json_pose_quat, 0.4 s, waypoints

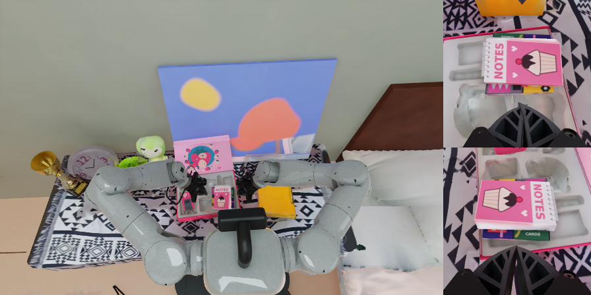R 349 -38 132, 2 49 -87, 100 -5 0, 0. L 357 131 131, -2 -49 -87, -100 5 0, 0. Camera -132 46 1303, 54 0 -84, -4 -100 -2
{"right": {"position": [0.349, -0.038, 0.132], "rotation": [0.173, -0.700, -0.668, -0.182], "gripper": 0.000}, "left": {"position": [0.357, 0.131, 0.131], "rotation": [0.183, 0.668, -0.700, 0.174], "gripper": 0.000}}

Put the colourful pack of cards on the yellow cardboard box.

{"right": {"position": [0.349, -0.036, 0.123], "rotation": [0.172, -0.701, -0.668, -0.182]}, "left": {"position": [0.357, 0.129, 0.123], "rotation": [0.182, 0.668, -0.701, 0.174]}}
